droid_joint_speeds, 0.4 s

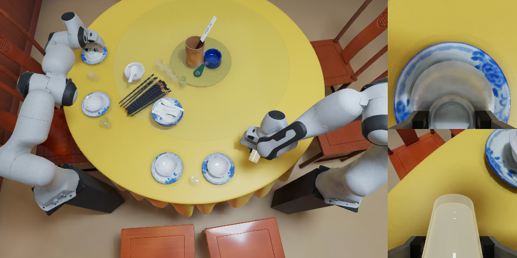R joints -35 16 30 -152 36 161 -81, 150 -304 60, -30 12 -95, 43 90 -3, 49. L joints 33 70 27 -54 -29 124 55, 801 652 66, 10 0 -99, -2 -100 0, 43. Camera -225 -5 1264, 39 2 -92, 1 -100 -1

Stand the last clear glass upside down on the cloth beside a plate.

[-0.30, 0.27, 0.15, 0.11, 0.19, -0.10, -0.39, 0.50, 0.00, 0.00, 0.00, -0.01, 0.00, 0.02, 0.01, 0.28]
